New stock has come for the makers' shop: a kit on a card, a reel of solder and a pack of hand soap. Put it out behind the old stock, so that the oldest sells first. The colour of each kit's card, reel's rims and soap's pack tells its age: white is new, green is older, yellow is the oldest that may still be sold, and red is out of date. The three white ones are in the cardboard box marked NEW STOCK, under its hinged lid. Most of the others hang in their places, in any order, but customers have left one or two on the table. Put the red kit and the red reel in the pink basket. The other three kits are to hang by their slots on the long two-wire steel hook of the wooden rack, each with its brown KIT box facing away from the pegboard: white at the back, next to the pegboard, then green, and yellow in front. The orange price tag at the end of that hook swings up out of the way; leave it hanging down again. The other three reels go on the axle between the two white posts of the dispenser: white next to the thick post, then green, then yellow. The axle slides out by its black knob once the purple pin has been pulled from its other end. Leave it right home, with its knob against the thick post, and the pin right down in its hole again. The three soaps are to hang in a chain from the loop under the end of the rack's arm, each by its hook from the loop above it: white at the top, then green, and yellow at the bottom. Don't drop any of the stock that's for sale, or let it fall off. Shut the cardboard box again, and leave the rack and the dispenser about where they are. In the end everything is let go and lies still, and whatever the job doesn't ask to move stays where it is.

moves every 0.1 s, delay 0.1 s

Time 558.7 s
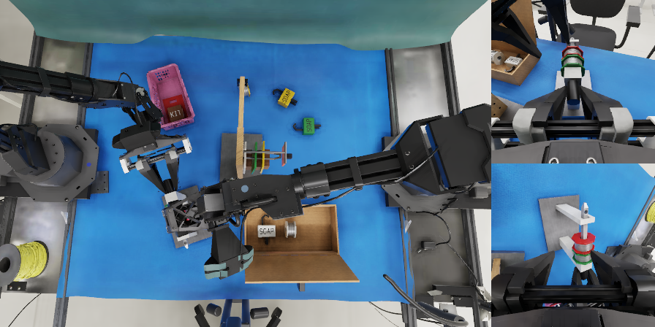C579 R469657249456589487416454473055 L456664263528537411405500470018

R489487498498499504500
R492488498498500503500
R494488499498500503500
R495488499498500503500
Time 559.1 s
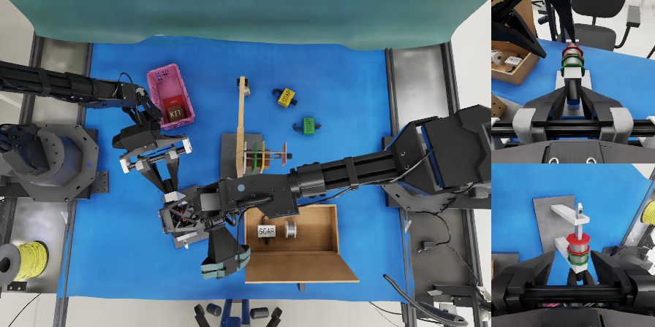C579 R467657249455588486417452472055 L456664263528537411405500470018

R495489499498501503500
R495489499499501503500
R495489500
R496489499
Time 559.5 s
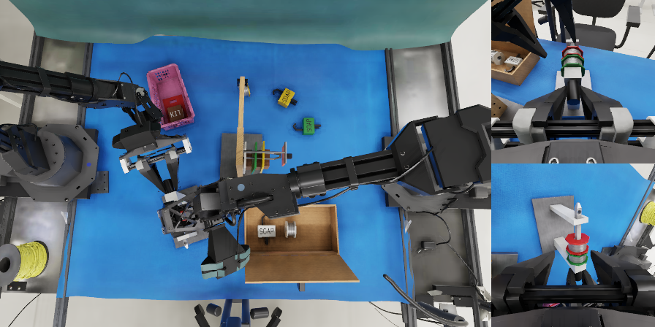C579 R467657249454588486417452472055 L456664263528537411405500470018

R496489499
R496489499
R496489499
R496489499
R496489499
R496489499
R496489499
R496489499
R496489499
R496490499
R497491499
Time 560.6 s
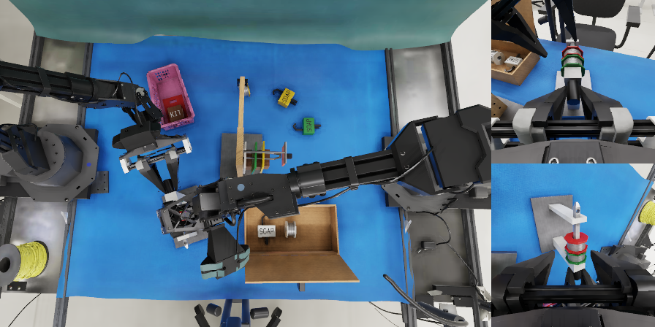C579 R466656249453587486417451472055 L456664263528537411405500470018

R498494499
R499495499
R499495499
R499495499
R500495499
R500496499
R500496499
R495502499
R491508498498500501500
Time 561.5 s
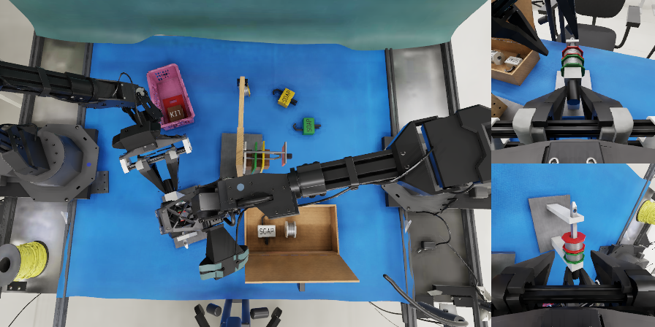C579 R466655249452587485418450473055 L456664263528537411405500470018

R489514498
R490519498
R492516499
R493514500
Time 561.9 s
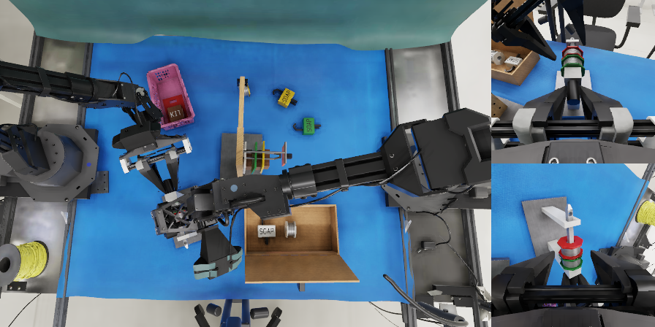C579 R462659248452586484418449474055 L456664263528537411405500470018

R494512500
R495511500499499501500
R495510501
R496511500
